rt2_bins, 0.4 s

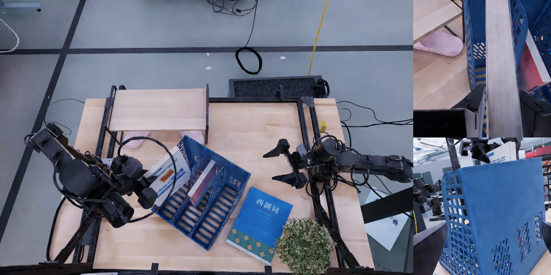R -35 -219 217, -23 97 9, 95 25 -19, 80. L -94 157 305, 46 -55 -70, -69 -71 11, 17. Camera -310 -36 1041, 42 4 -91, 2 -100 -3

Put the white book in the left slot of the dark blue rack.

0 128 128 128 128 128 128 0 129 117 112 136 122 139 255
